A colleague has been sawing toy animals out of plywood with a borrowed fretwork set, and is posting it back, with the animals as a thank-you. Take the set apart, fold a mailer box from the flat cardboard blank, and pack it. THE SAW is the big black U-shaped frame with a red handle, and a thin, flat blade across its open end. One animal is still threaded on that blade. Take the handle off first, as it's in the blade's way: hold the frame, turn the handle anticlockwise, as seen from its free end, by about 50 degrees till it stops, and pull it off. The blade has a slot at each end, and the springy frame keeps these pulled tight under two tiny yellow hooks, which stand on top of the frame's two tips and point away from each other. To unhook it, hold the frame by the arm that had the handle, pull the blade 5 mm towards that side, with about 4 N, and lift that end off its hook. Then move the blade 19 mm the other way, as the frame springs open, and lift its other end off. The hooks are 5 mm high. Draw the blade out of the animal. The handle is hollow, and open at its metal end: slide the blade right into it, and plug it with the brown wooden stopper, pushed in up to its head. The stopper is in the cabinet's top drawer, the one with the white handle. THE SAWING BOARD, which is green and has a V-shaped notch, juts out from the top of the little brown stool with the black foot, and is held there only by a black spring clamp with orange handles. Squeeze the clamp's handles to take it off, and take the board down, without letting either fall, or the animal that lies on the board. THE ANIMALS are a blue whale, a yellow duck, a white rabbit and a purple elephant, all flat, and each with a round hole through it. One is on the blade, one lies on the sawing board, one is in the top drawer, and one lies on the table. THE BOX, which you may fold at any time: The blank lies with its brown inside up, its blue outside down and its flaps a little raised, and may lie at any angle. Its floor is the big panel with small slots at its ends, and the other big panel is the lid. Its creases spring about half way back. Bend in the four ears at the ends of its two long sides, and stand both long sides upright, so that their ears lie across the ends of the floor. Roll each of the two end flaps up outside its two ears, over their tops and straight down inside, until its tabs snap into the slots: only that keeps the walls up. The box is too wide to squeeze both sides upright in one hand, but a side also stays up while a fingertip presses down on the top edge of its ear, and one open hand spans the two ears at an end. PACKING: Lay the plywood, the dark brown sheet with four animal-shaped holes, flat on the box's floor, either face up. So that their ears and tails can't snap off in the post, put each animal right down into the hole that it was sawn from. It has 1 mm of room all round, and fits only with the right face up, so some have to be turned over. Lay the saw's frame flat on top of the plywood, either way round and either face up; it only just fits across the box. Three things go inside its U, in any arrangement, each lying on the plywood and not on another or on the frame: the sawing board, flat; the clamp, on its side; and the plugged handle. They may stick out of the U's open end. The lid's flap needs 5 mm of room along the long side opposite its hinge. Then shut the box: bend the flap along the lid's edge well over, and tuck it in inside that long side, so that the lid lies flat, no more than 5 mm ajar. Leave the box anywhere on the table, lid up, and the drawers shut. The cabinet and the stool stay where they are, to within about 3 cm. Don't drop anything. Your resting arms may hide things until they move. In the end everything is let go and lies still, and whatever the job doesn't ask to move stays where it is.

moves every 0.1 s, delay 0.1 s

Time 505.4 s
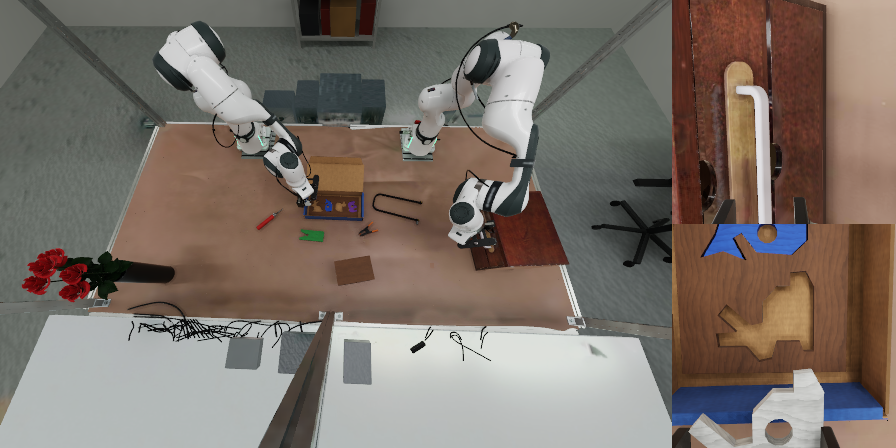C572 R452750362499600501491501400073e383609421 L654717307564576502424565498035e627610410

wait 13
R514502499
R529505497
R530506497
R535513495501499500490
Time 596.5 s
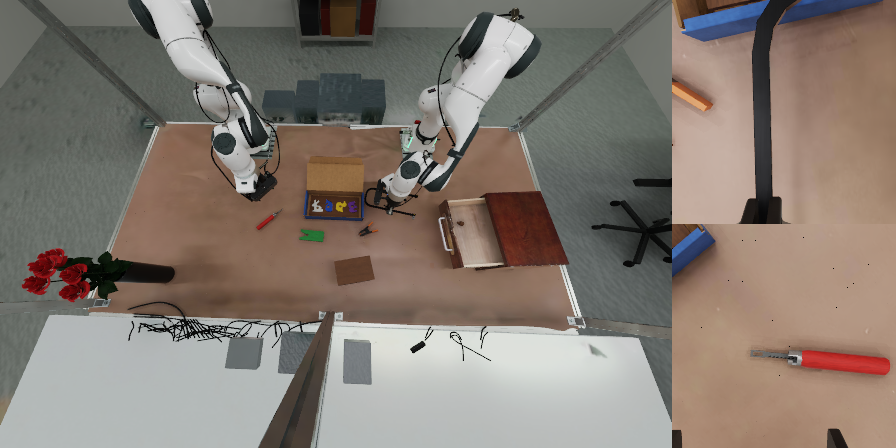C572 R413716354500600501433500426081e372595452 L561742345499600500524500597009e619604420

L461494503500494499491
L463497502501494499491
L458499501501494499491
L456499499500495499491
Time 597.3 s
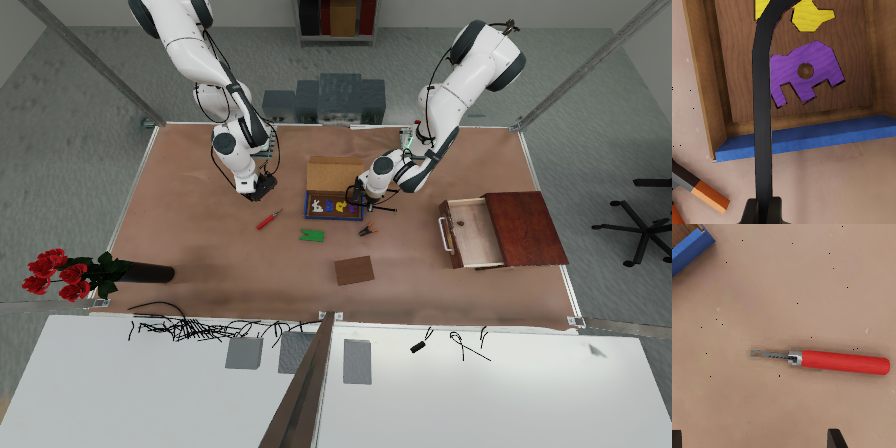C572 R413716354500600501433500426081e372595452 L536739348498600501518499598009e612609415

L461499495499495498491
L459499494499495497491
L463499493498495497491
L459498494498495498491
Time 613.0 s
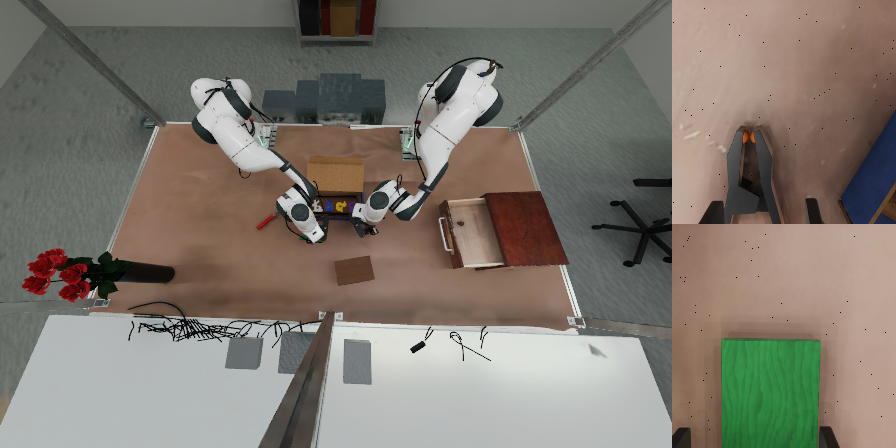C572 R465765317502600503490503401073e394643395 L534757324497600502452497588047e606627396

R497511495497502502500 L495528486498501497500
R497508495498502503500 L498525487498501497500
R497504495498502503500 L498520487497501497500
R497501495498502503500 L498517487497501497500
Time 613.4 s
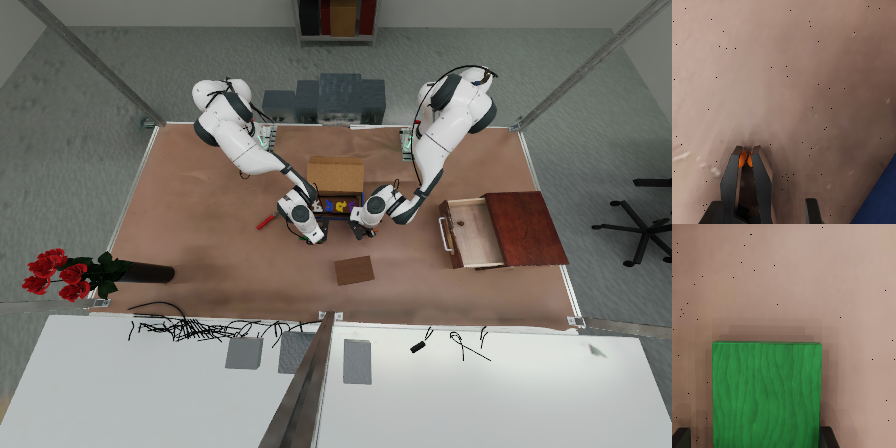C572 R465768317502600503490503401073e394645394 L534762323497600503452497588047e604631394

R497500496498502503500 L498513488497501497500
R496499496498501503500 L498511489497502497500
R496500497498501503500 L498510489497502497500
R496500498498501502500 L498510489497502497500
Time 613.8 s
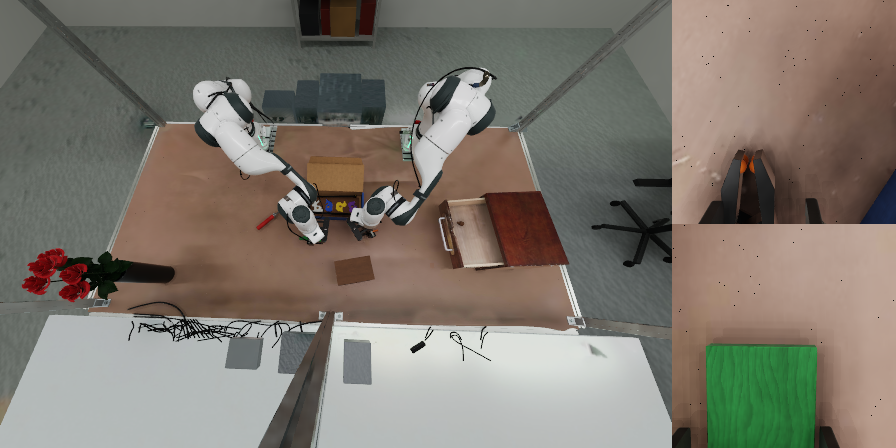C572 R465769316501600502489502401073e395645394 L534763323497600502452497588047e604632393

R497500499 L498510489497502497500
R498500500 L499510489497501497500
R499499501500500500460 L498509491498501498460
R499499501500500500460 L498507494499500499460
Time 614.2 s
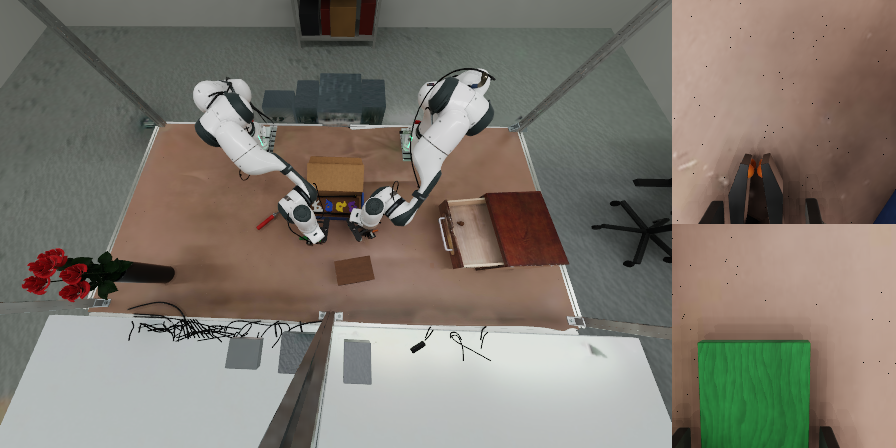C572 R464769316500600500488500401072e395645394 L534765321499600500453499588047e603633393

R499499501500500500460 L499504497500500499460
R499499501500500500460 L500501498500500500468
R499499501500500500460 L503498501500500499470
R499499501500500500460 L503498502500500499470
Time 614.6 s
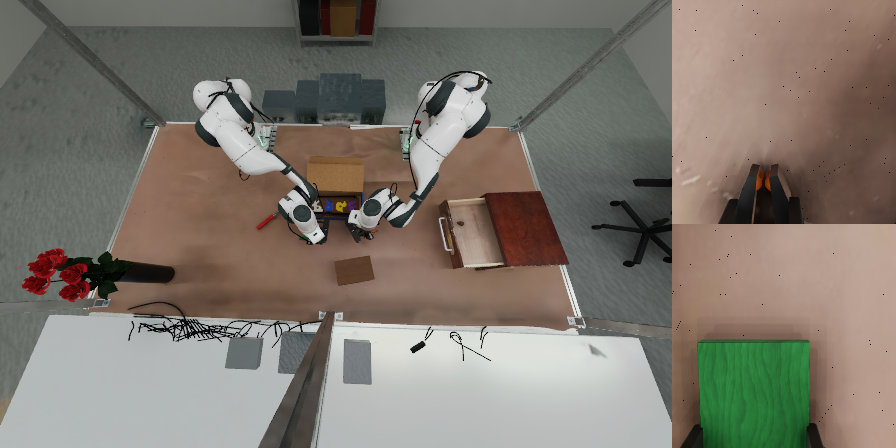C572 R464769316500600500488500401058e395645394 L533766320499600500453500588029e602635392

L503498502500500499470
L503498502
L503498502
L503498502
L503498502
L503498502
L503498502
L503498502
L503498502
R499487501 L508486504
R499475501 L513475505
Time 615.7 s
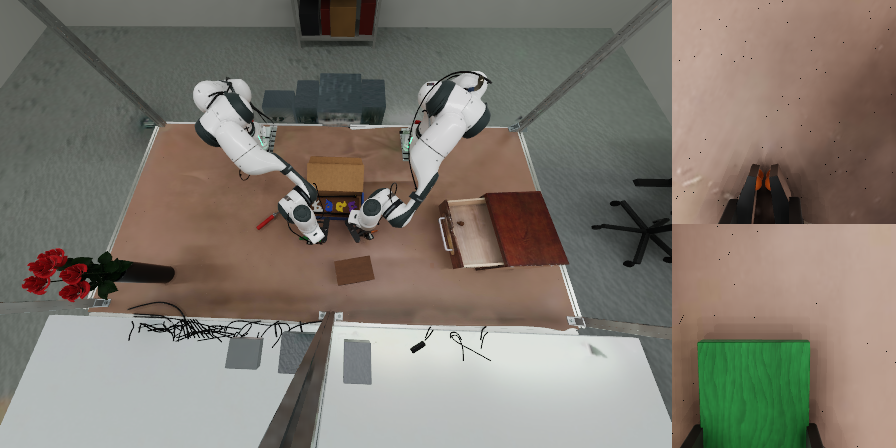C572 R464769316500600500488500401058e395644395 L533765320500600500453500588029e602634393

R499462501 L517464507
R498454503 L520456509
R499462505 L518460512
R499475508 L514467515502501503490
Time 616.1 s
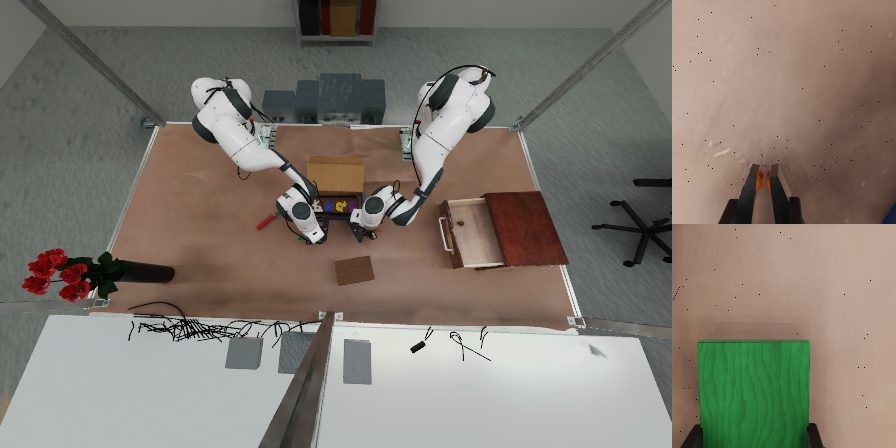C572 R464761314499600498489498401058e394641396 L537758318503600498452503588029e603630395

R500489509503501499490 L508477516503501503490
R501497509504501499490 L504485517504502504490
R501500507504501498490 L502488516504502504490
R502499506503501498490 L501489514504502504490
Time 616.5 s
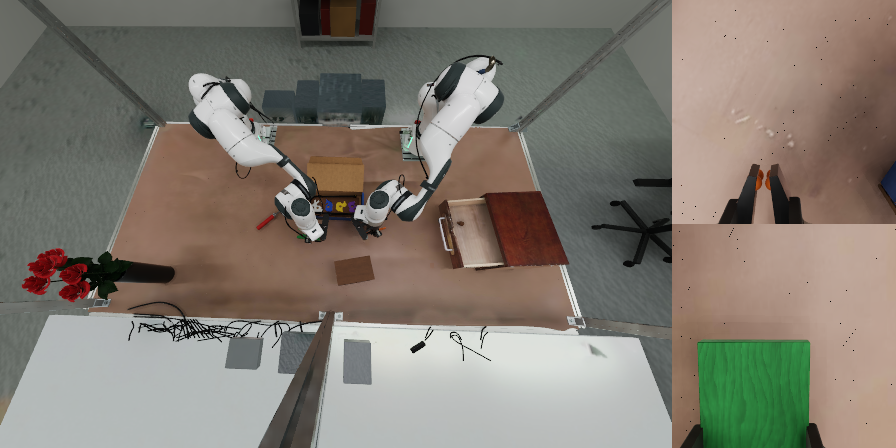C572 R463756315498600498489498401058e394638397 L540751319504600497452505587029e606625398

R503498504503500498490 L501487513504502504490
R503498503 L501488513504502504490
R503498502 L500489512503503504490
R502499500 L499492512503503504490
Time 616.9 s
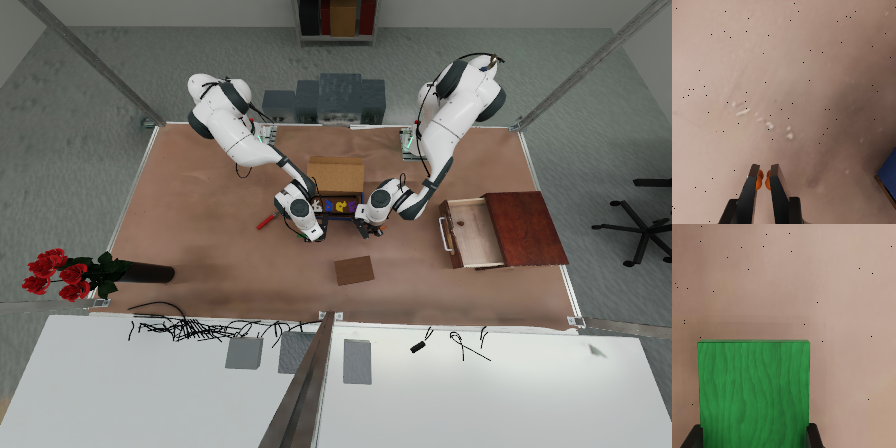C572 R464756316499600500487500401058e393638397 L541749319504600497451504587029e607623399

R501499499 L498494512503503504490
R500499498 L497495512503502504490
R500499498 L497495511503502504490
R500499498 L498495509503502504490
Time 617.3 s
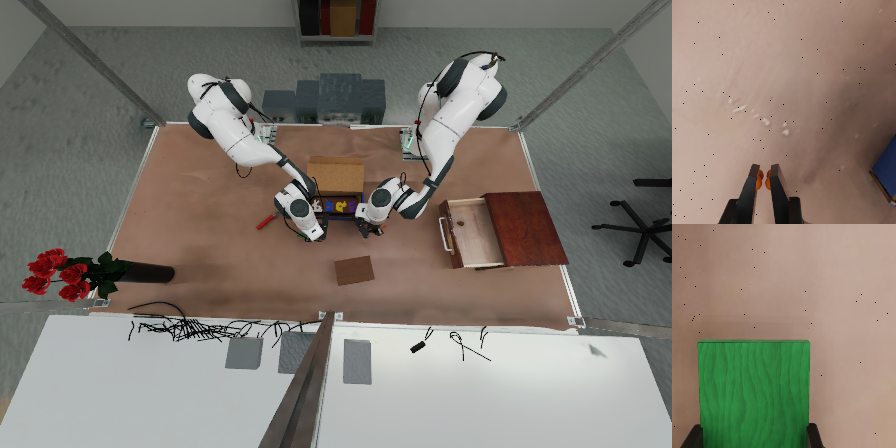C572 R464756317500600501488501401058e393638397 L541749321503600499452502588029e607622400

R500499498 L499496505502502503490
L500497502
hold
L498501499
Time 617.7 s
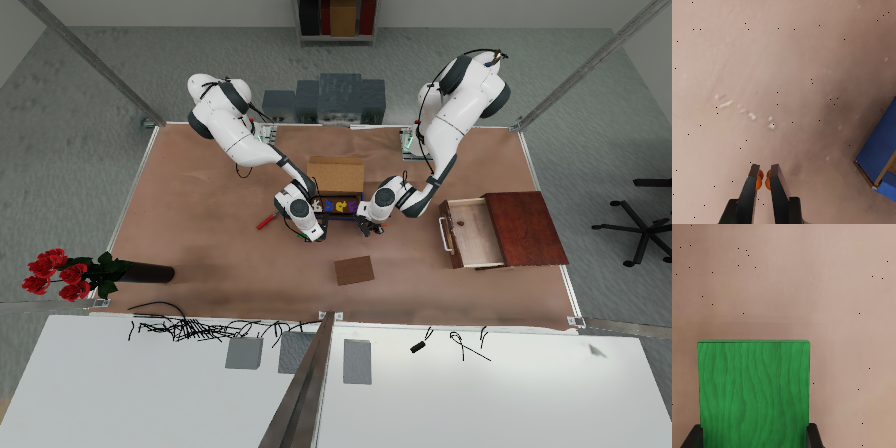C572 R464756316500600501489501401058e393638397 L542747323500600501453500588029e609621400

L497502499
L498502499
L498501499
L498501499
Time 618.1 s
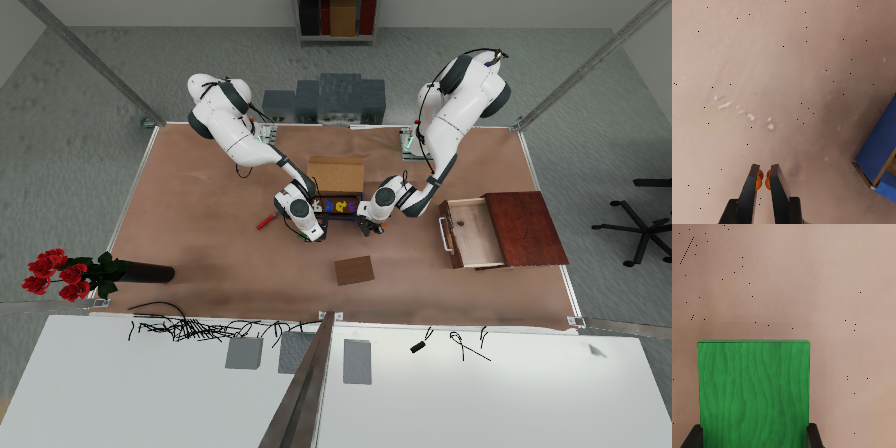C572 R464756316500600501489501401058e393637398 L541747323500600500453500588029e609621401

L499501499
L499501499
L499501499
L499501499
L499501499
L499501499
L499501499
L499501499
L499501499
L499501499
L499501499
R502487506 L499501499
R503472513 L499501498
R505464523 L499501498
R506458533499499500490 L499501498
R506464545499498501490 L499500498
R504473554499497501490 L499500498
